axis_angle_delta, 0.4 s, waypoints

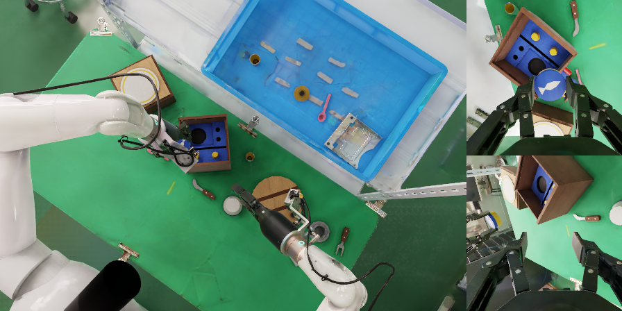R 420 -94 259, 13 76 -64, -17 -62 -76, 60. L 433 116 275, 15 -14 -98, -97 17 -17, 41. Camera 329 -141 1539, 13 10 -99, 60 -80 0

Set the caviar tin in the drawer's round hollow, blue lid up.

right position: -1.1 -4.8 -3.0; rotation: -0.71 -0.30 0.64 25.5; gripper: 6.2
left position: -2.6 5.4 -7.1; rotation: -0.22 0.41 0.89 24.9; gripper: 2.9
